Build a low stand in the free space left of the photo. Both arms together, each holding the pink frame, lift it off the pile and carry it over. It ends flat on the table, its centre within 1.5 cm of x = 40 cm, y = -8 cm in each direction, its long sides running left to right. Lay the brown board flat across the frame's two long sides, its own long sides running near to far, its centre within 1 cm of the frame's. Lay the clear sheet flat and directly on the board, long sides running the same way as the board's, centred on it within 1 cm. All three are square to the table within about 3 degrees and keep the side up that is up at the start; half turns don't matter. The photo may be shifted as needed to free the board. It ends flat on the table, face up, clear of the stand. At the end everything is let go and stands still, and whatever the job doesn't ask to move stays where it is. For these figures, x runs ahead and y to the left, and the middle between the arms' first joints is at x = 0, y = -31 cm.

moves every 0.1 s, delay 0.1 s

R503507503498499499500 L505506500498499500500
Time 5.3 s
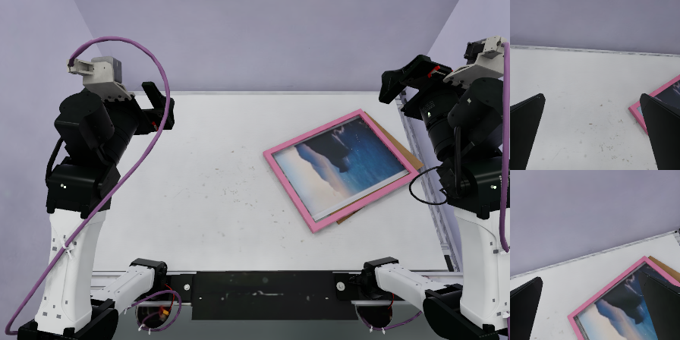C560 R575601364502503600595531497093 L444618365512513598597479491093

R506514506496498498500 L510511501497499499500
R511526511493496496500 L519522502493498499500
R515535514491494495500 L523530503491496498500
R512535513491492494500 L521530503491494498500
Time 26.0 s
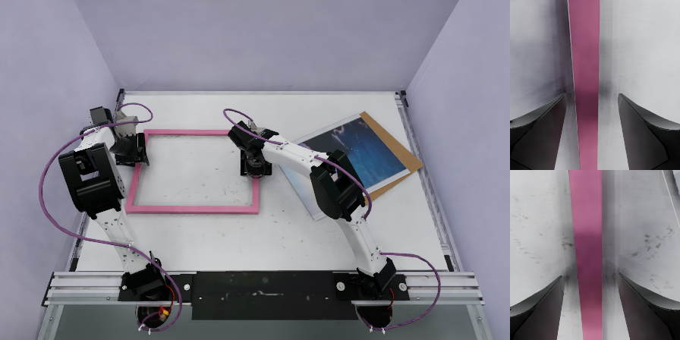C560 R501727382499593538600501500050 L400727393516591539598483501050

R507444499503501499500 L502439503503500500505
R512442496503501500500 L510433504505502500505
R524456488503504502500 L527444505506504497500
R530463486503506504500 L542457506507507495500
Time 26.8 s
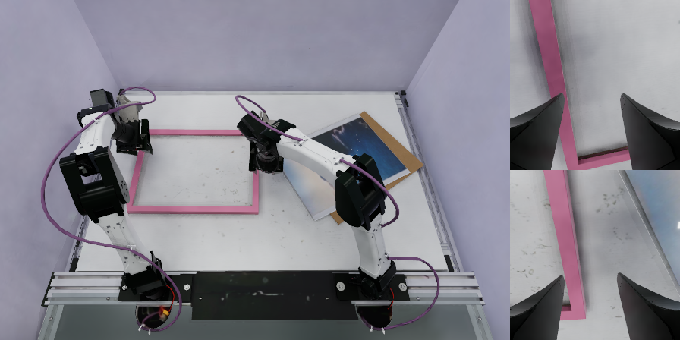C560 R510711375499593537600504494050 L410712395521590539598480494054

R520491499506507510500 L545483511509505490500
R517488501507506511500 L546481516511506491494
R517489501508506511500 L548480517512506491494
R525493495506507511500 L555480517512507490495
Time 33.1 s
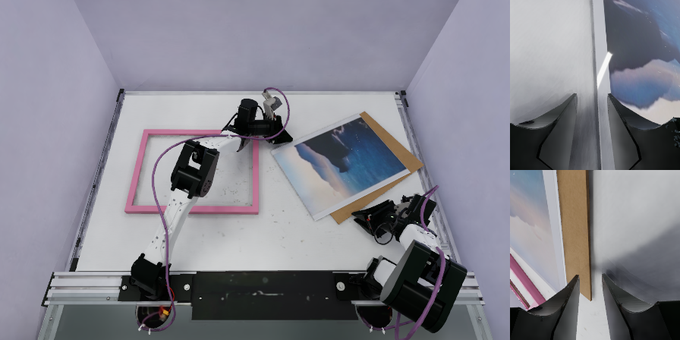C560 R583727344470570565541571443021 L534724420593527525536447423029

R499511490497498497500 L501512492495500503500
R499511490497499497500 L501511492495500503500
R499511490497499497500 L501512492495500503500
R499511490497499497500 L501512491495500504500
R499511490497499498500 L501512492495500504500
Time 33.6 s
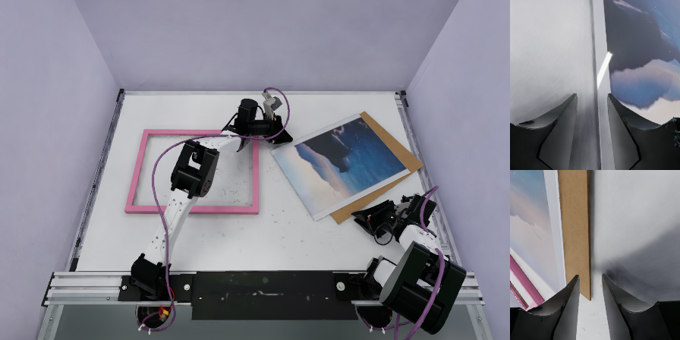C560 R583727344471570565542571443021 L534724420593527525536447423029

R499511490497499498500 L501512492495500503500
R499511490497499498500 L501512492494500503500
R499511490497499498500 L501511492494500503500
R499510491497499498500 L502511490495500504500
R499508492497499498500 L504511488495501506500
R498507493497499499500 L507509483497502508500
R497506495497499499500 L508507480497503510500
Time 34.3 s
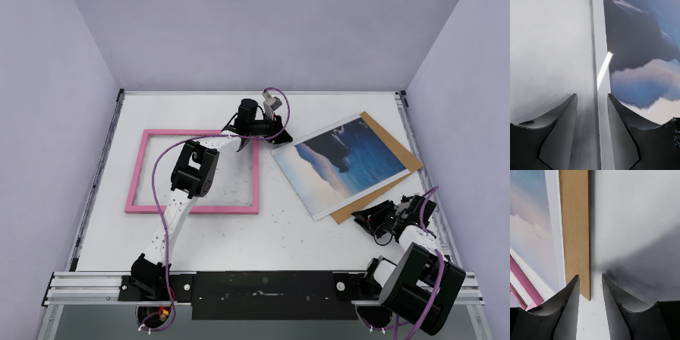C560 R583727344471569566542571444021 L534724420593527525536448422029

R496505497497500498500 L511505477496502512500
R495504499496501497500 L513505473493502512500
R495504501495505494500 L516504471487499510500
R495504502493508492500 L518504470482497508500
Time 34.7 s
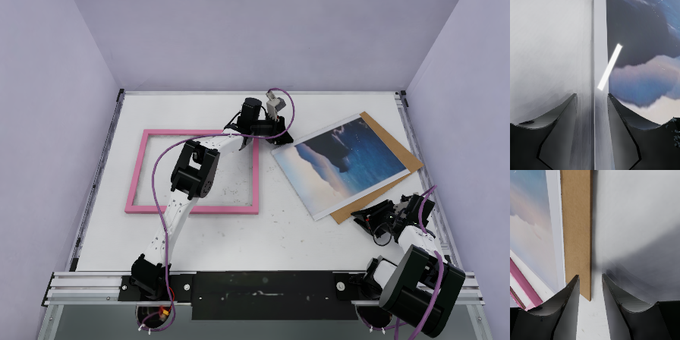C560 R582727344472571565544569443021 L535724418590536526542452423029

R497504504493510491500 L519504471478496505492
R499504505492513491500 L519505471476495504492
R500504507494512493500 L518504470478495502493
R501503509494511494500 L519503470482497501500
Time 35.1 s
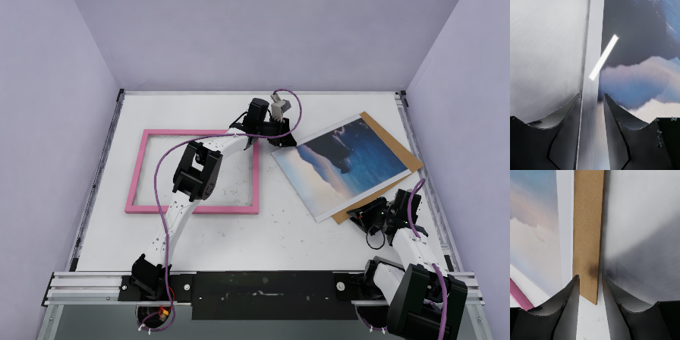C560 R579727345481575563547563438021 L538725415587542526547444432021

R502503509496509496500 L520504467486499501500
R502503510497507497500 L521505464488501501500
R503501510500505498500 L520508462489504501500
R503500508501504498500 L518510463489506501500
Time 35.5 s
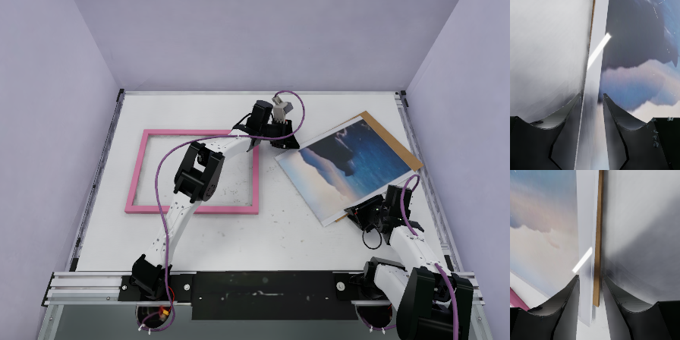C560 R578727347486578561545560434021 L540725411586545526551439439020

R504498509502503498500 L517512461488508501500
R504498508503502498500 L517512461488508501500
R504498508503502498495 L517514459486509501500
R505497507504501499495 L518516456485510501500
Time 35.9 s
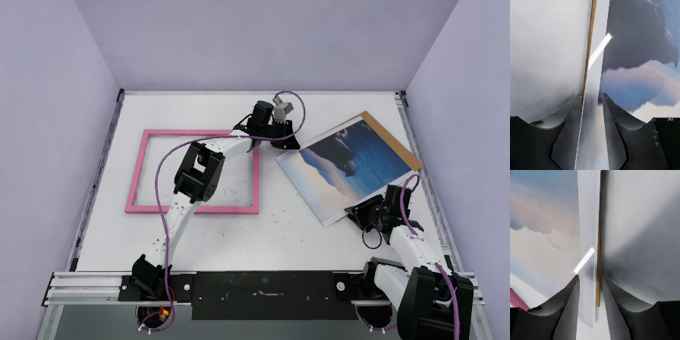C560 R578727347486578561544560433020 L540725411585545526551439439020

R506496507505501499495 L518517454484511501500
R504495507505501499500 L518517454484511501500
R504494506506500499494 L518517454483512501500
R505494504506500499495 L518517453482512501500
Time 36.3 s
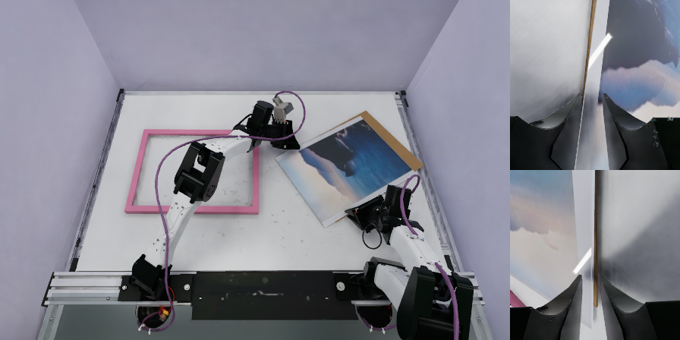C560 R578727347487579560544559432015 L540725411585545526551439439020

R506493504506499499495 L518517453482513501500
R504492505507499500500 L518518454483513500500
R503493506506498500500 L518518456484512500500
R501493507506498500500 L518518457485512500500
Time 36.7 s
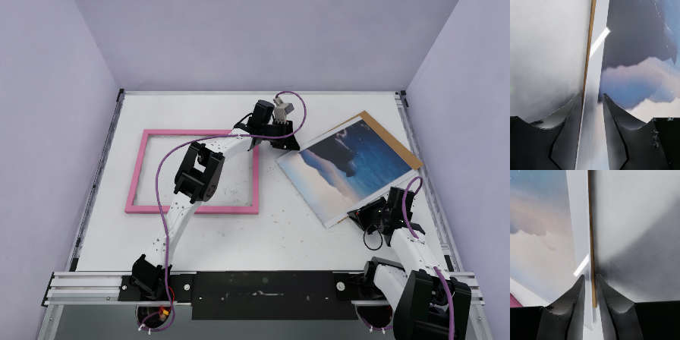C560 R580727345488579561543559432010 L540725410585547523551437441020

R500493508506498500500 L518518458486511499500
R499493508506498500500 L518518458486511499500
R500493508506498500500 L518518458486511499500
R499493508506498500500 L518518458486511499500
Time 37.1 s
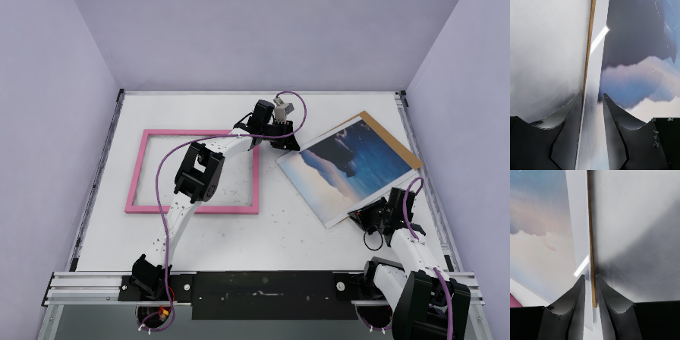C560 R580727345488578561543559432010 L540725409585548522551437441020

R499493508506498500500 L518518458486511499500
R499493508506498500500 L518518459486511499500
R500493508506498500500 L518518458486511499500
R499493508506498500500 L518518458486511499500
R499494508505498500500 L518518458486511499500
R499494508505498500500 L518518459486511499500
R499493508505498500500 L518518459486511499500
R499493508505498500500 L518518459486511499500
R499494508505498500500 L518518459486511499500
R499493508505498500500 L518518458486511499500
R499493508505498500500 L518518459486511499500
R499493508505498500500 L518518458486511499500
R499493508505498500500 L518518459486511499500
R499493508505498500500 L518518458486511499500
R499494508505499500500 L518518459486511499500
R499494508505499500500 L518518459486511499500
R500494507505499500500 L518518459486511499500
R500494507505499501500 L518518459486511499500
R499494507505499501500 L518518459486511499500
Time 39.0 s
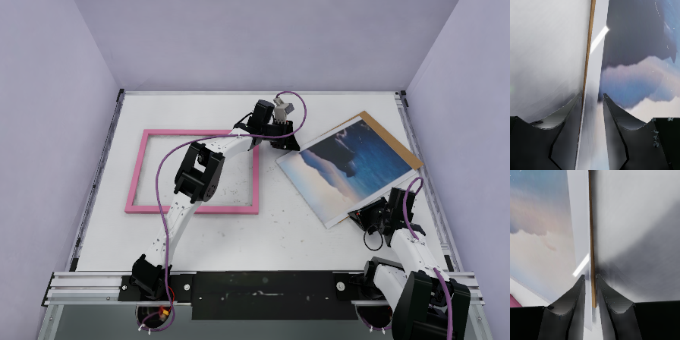C560 R580727345488578561544559433010 L540725409585548522551437441020

R500493508505500500500 L518517458486511499500
R501492509505500500500 L517517458486511499500
R503491510506500499500 L516517456485511500500
R505490511507499499500 L514516453485511500500
R507491509508496498500 L511516448483511502500
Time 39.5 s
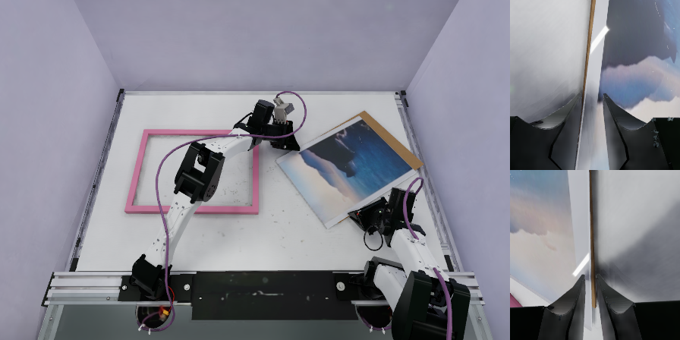C560 R580727345488578561545560433010 L540725409585548522551437441020

R509491508508494498500 L508516443482511503500
R509492506508492499500 L505514439481510505500
R507493504508490500500 L503514436480509506500
R505494502507488500500 L502513435480508507500
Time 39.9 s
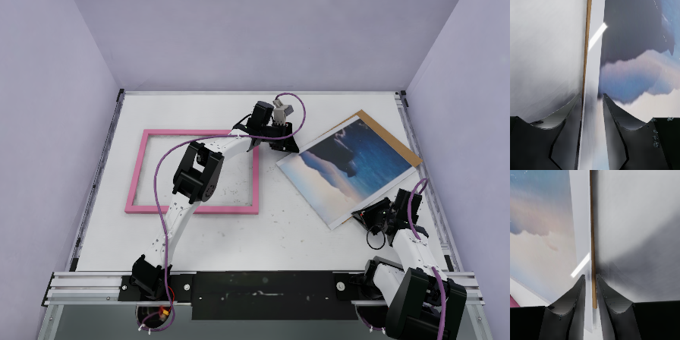C560 R584727345487576564547561437009 L539725406585549520551436443020

R503494502507487500500 L503512435480508508500
R502494501506486501500 L504512436481508508500
R501494501506486502500 L504511436481508508500
R502494501505486502500 L505510435481507507500
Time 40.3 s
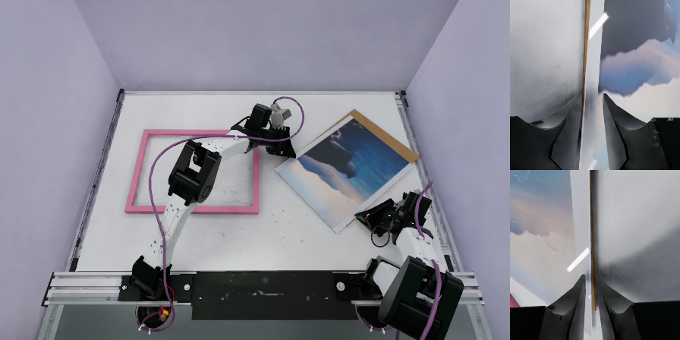C560 R586727344481573565552564444009 L535726400582555518555435447020

R502494501505486502500 L505509434481507507500
R502494501504486502500 L506508434481507507500
R501494500504486502500 L508508435481507506500
R501494500504486503500 L509507434481506505500
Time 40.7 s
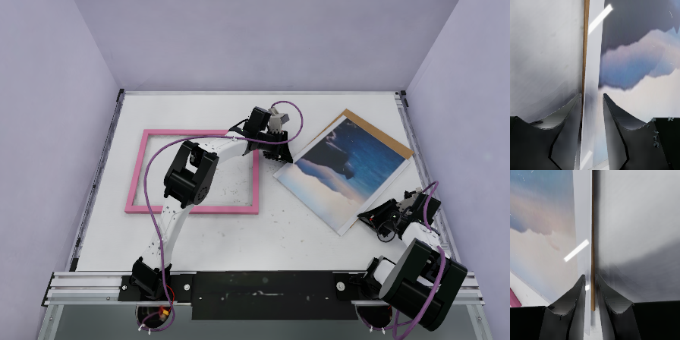C560 R587727344474571565556566450009 L533726396579559517559436451020

R501494500504485504500 L509506433482504504500
R500494500504485505500 L509505432482502503500
R499494500504484505500 L510504433484500502500
R497494500504483506500 L512504435485499500500
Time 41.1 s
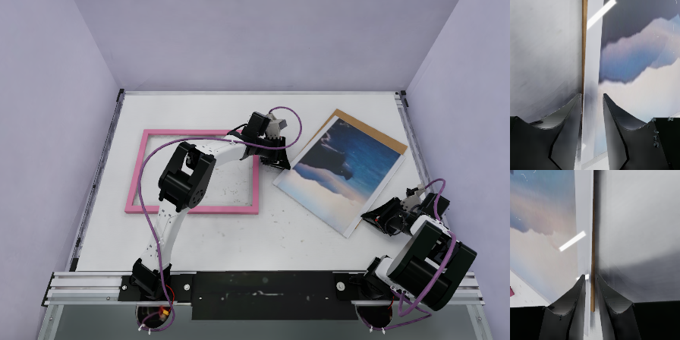C560 R591727344466569564561568459009 L529726387575564517564436458020

R496493500504483507500 L514503438487498500500
R495493501504483509500 L516502440488498499500
R493493500504484509500 L518501441488497498500
R492492500503484510500 L519500443489497497500
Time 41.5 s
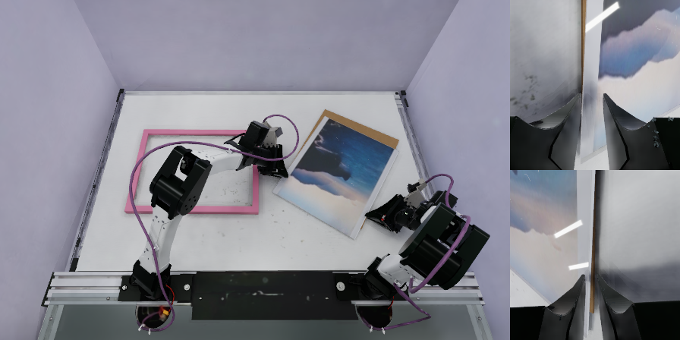C560 R594727346458567561566569470010 L527726380571566522569437466020

R491492500503484510500 L519498444489497496500
R491492501502484511500 L520497446490497496500
R490492502502484512500 L521495447491496495500
R489491502500484512500 L522494448492495494500
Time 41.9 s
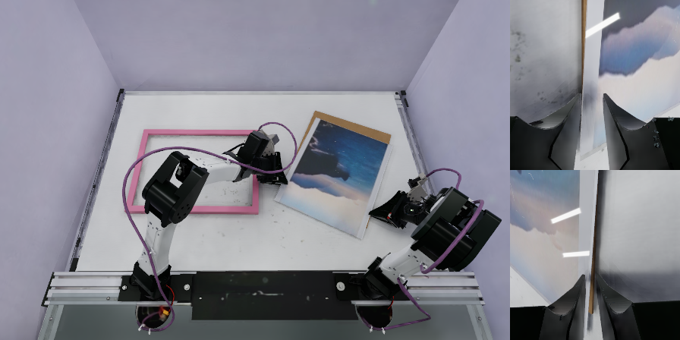C560 R597727348449565557568570480009 L526727373568567528573437475020

R488491502499484511500 L522492448493493493500
R487491503498483511500 L524490451494492492500
R485491503498482511500 L524489453495491492500
R483492503496482511500 L524487459496490491500
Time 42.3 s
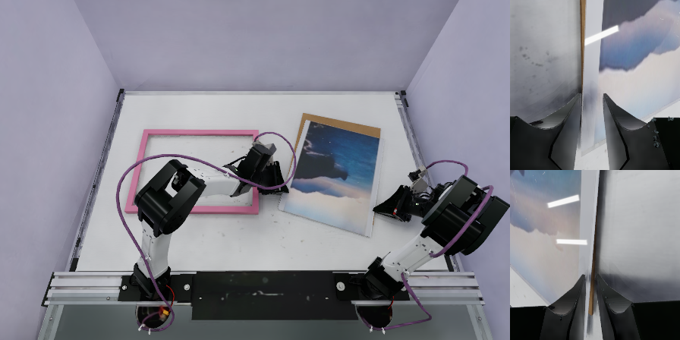C560 R600727351443564552570570490009 L526727366565568535576437484020

R480492500495484512500 L524485464497490490500
R477492497494487512500 L524485469497493490500
R476492494492488512500 L524484474498494490500
R476492493491489512500 L524483476498495489500
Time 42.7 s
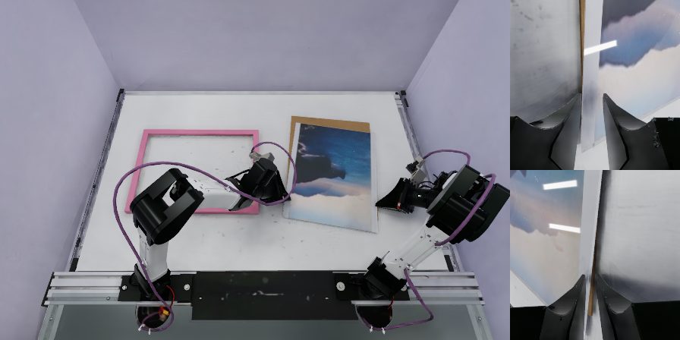C560 R602727356438563546572570501009 L527727359559568543577437494020

R476492494491489512500 L525482475498495489500
R475493491490491512500 L525482476498498489500
R475494489489491512500 L524481479499498489500
R475495486488492512500 L523481482499498488500
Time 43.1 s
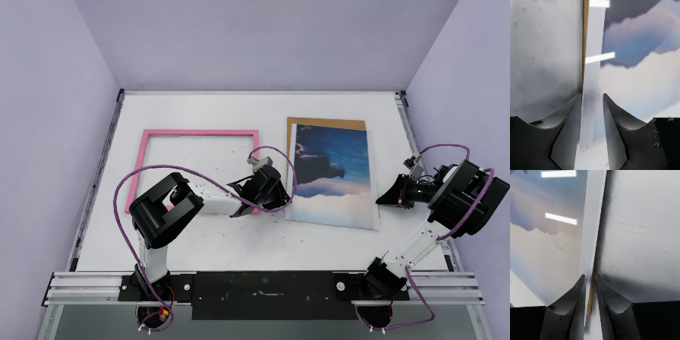C560 R602727358434563541572569507009 L527727357555568549577437501020

R475496484487493511500 L522481483500500488500
R476497483487494510500 L522481485500501489500
R476497482487495510500 L522481485500503489500
R476497483487496510500 L522481485499504489500
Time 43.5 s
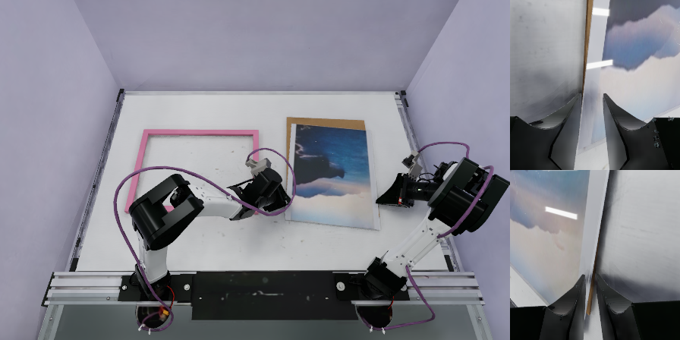C560 R602727358433563538571570509009 L527727357552567552577436504020

R476497483488496510500 L523481485499505489500
R476497483488496510500 L523481484499505489500
R476497483488496510500 L523481485499505489500
R476497483487496510500 L523481485499505489500
R476497483487497510500 L523481485499505489500
R476497483487497511500 L523481485499505489500
R478497484488497510500 L520483486499505490500
R479497486489497509500 L517484487499504491500
R484497490491497506507 L511488490499502494500
R488497493492497504507 L504493494499501497500
R493497496493497502511 L499495496499500499500
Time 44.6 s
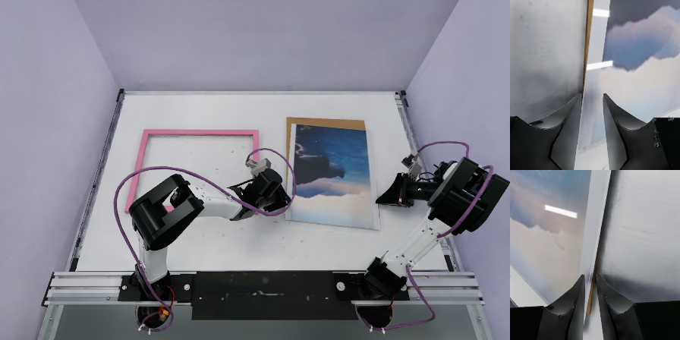C560 R602726358432563537571570510015 L527727357552567553577436505020

R499499499495498500506 L493498498499499501500
R502495500496498499505 L490494498
R506491500496498499500 L489490497
R506476499496499500500 L489475496
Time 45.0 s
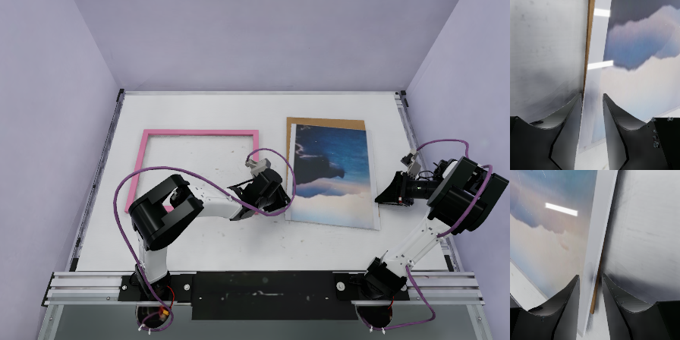C560 R602726359433564537572569511021 L526727357551568552578438505020

R503463498495499501500 L492460499
R499456500496502502500 L497450511
R498452504497505501500 L505443523502501494500
R499460513501509500500 L510450539502503492500
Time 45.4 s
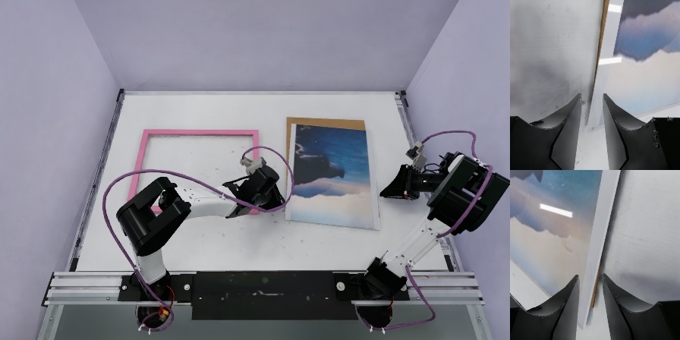C560 R605719362435565538574567512021 L522720357547572550580441508020

R501469522502513500500 L510463546501504492500
R501479524503513501500 L509476542501505493500
R502485530505515501500 L510489541500506495500
R501487533507515501500 L511494538499508495500
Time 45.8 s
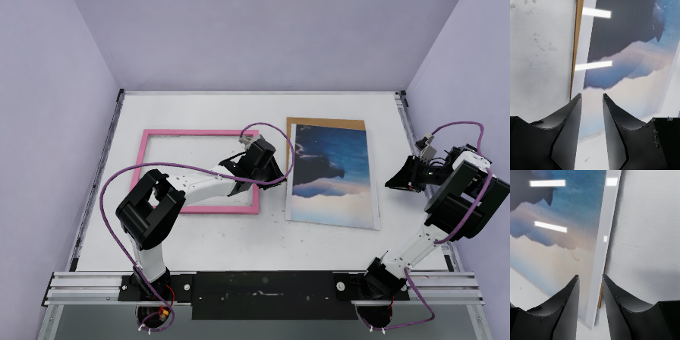C560 R608714367442566547577563507021 L522713370550570551578438509020

R500487532508515501500 L513490540500508494500
R500488533508515501500 L513485545501507492500
R502490535509515501500 L513485546501507492500
R502491533509514500500 L513486541501507492500
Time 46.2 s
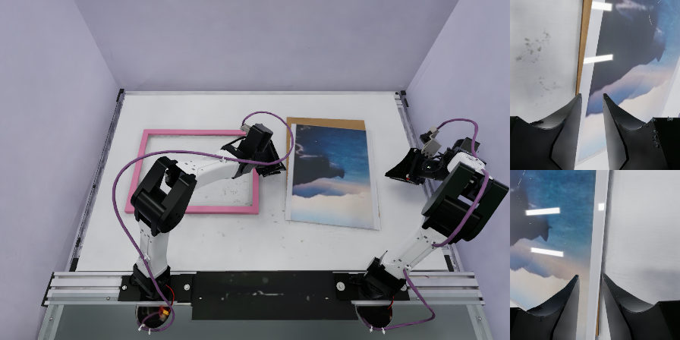C560 R611713378452563561580560500021 L523715384553571546577437508020

R502499529508513500500 L512496535501507493500
R503507526507512499500 L510504529501507494500
R503517519504510499500 L510513519502506494500
R503524513502507499500 L510518513503505494500
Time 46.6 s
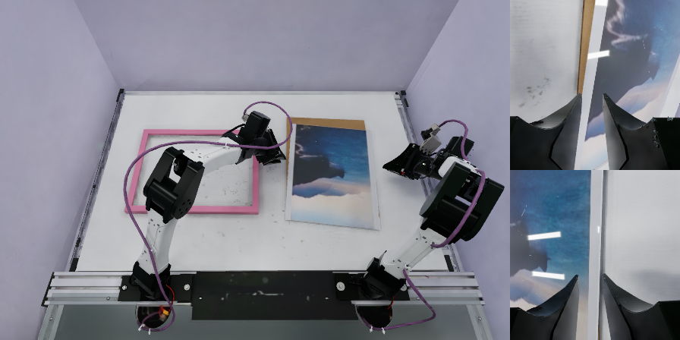C560 R611715384458559569580560498021 L524719393555572542577436508020

R502528507500505500500 L510517508504504493500
R500532503498503500500 L512514508506503492500
R498532500497502500500 L510516508506502491500
R498527500497502499500 L510515509506502491500
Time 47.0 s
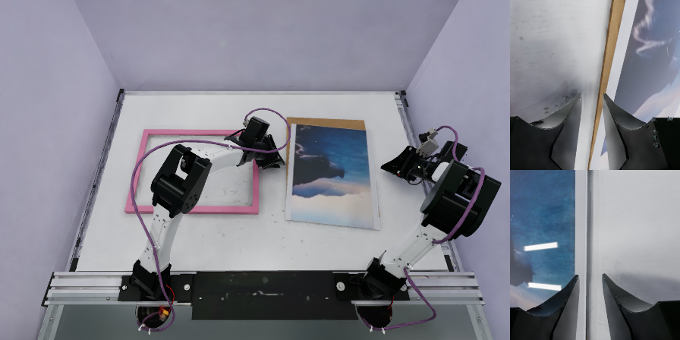C560 R612721386461557573581558497021 L524727393557572540576436508020

R497521500497502499500 L508515507505502493500
R496519499497502499500 L505521504503501495500
R496518499496502500500 L502526500501501497500
R496517498496502500500 L500527498
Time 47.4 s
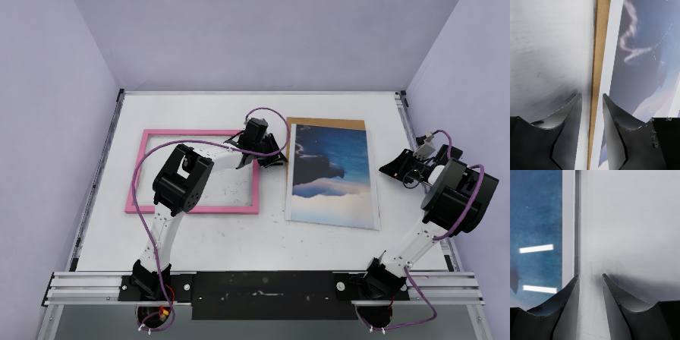C560 R613725387464556574583556498021 L527727396564564543570429502019

R495517496494502501500 L498527497
R495517494493502502500 L496526495497500503500
R494514493493501503500 L495521494496499504500
R494512492492501504500 L495516493496499505500
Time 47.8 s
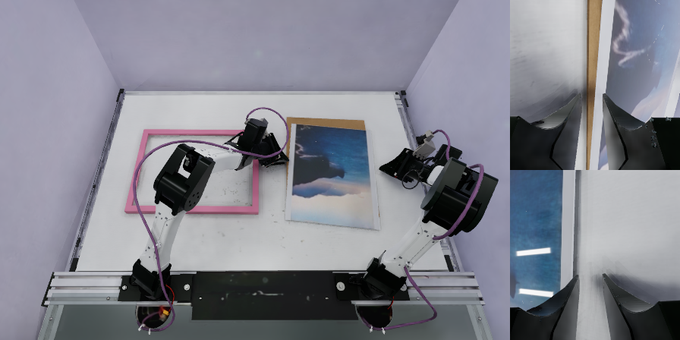C560 R613725388464556575584555499021 L528727397566561544568427500019

R494510492492501505500 L495514494496499506500
R494509493492501505500 L495511494496499506500
R494509492492501505500 L495511494496499506500
R494509493493501505500 L495511494497499506500
R494509493492501505500 L495512494497499505500
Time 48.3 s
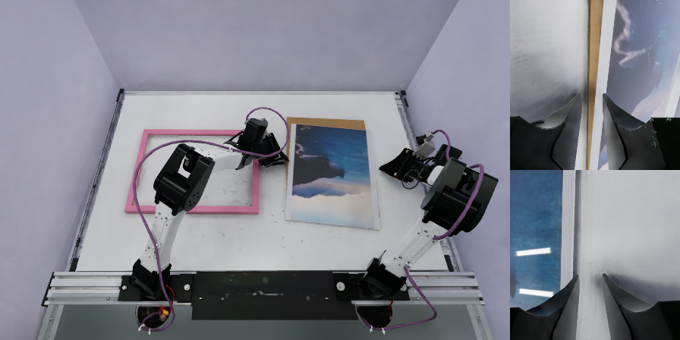C560 R613725388464556575584555499021 L528727397565562543569428501019

R493509493493501505500 L496511494497499505500
R493509493493501505500 L496512494497499505500
R493509493493501505500 L496511494497499505500
R493509493492501505500 L496511494497499505500
R493509493492501505500 L496511494497499505500
R493509493493501505500 L496511494497499505500
R494509493493501505500 L496511494497499505500
R494509493493501505500 L495511494497499505500
R493509493492501505500 L495511495498499504500
R493509493493501505500 L495510496498499504500
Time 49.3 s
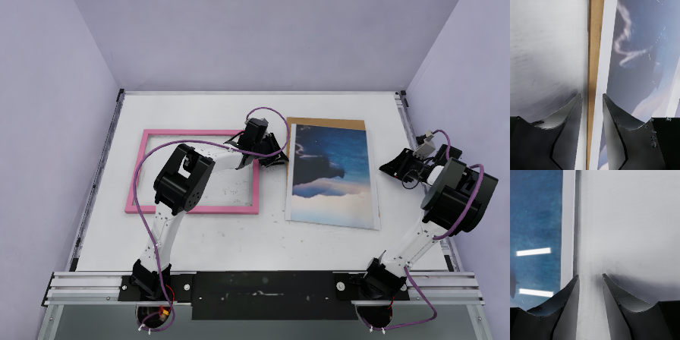C560 R613725388464556575583555499021 L528727397565563543569428501019

R493509493493501505500 L495510496498499504500
R493509493492501505500 L494511496498499504500
R493509493492501505500 L495510496498499504500
R493509493493501505500 L495510496498499504500
R494509493493501505500 L495510496498499504500
R494509493492501505500 L495510496498499504500
R493509493493501505500 L495510496498499504500
R493509493492501505500 L495510496498499504500
R493509493492501505500 L495510496498499504500
R493509493492501505500 L495510496498499504500
R494509493493501505500 L495510496498499504500
R494509493493501505500 L495510497498499504500
R493508493491501506500 L495510497498501504500
R491507493489501508500 L495511497497502504500
R488507493484501512500 L497509497496506504500
R486506494481501515500 L498508496494510504500
R482506494480499515500 L500507497494511504500
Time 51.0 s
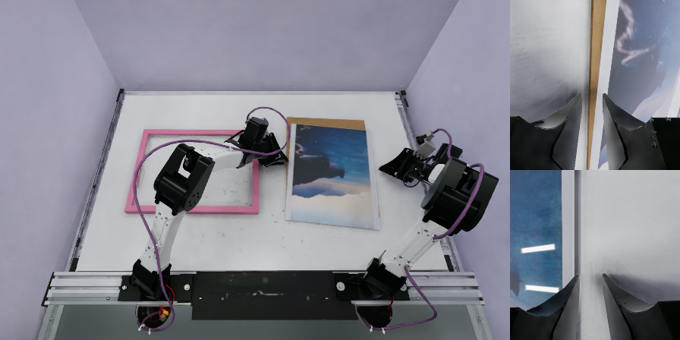C560 R613725388462558572581558496021 L527727397563565541571430501019

R477505493480498515500 L501505498495511504500
R472505492483496510500 L504504498499506505500
R470504492486494506500 L507503497502503506500
R471504492489495503500 L510503497503501505500
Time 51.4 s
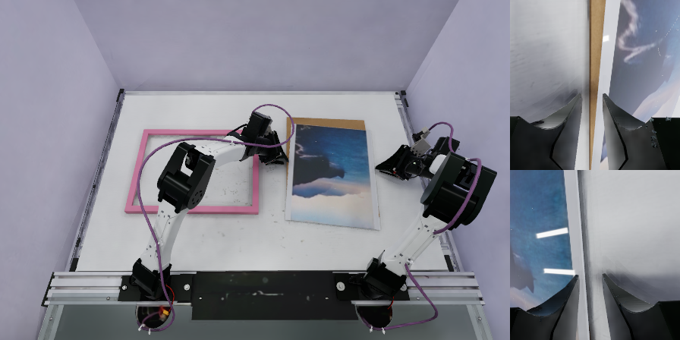C560 R609725389455563564576565490021 L527727396562570535575434499019

R475504494491496500500 L513502499504499504500
R480504495493498500500 L516502499504500502500
R481504493493499501500 L518503497503501500500
R480504490493499503500 L519503494501503498500
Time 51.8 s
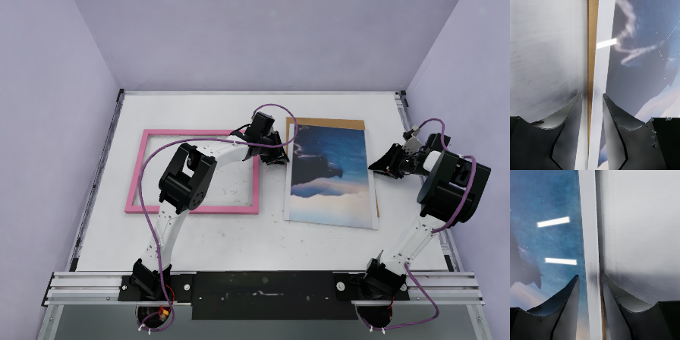C560 R603726389452564559576565491021 L529727396558573537579438498019

R480505488492498504500 L518503493500504496500
R480505487492498505500 L517503493500504496500
R479505485491497507493 L518503490499505495495
R478505483490496508493 L519503487499507494495
